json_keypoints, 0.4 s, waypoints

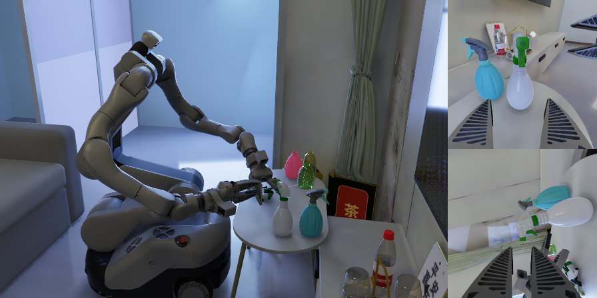R 440 -266 209, 84 54 -1, -13 18 -98, 37. L 520 -164 104, 33 -81 -48, -93 -37 0, 104. Base. Camera 355 -1734 901, -2 94 -34, 100 3 0
{"right": {"points": [339.8, -331.5, 209.8, 444.2, -271.4, 236.2, 436.8, -261.1, 180.8]}, "left": {"points": [479.9, -66.0, 161.9, 461.8, -186.8, 104.1, 577.2, -140.2, 104.6]}, "base": [0.0, 0.0, 0.000]}

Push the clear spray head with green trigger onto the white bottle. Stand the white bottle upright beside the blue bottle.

{"right": {"points": [340.0, -331.9, 210.1, 444.4, -271.8, 237.1, 436.9, -261.4, 180.3]}, "left": {"points": [479.7, -66.2, 163.4, 460.9, -187.5, 106.2, 577.3, -140.6, 106.3]}}
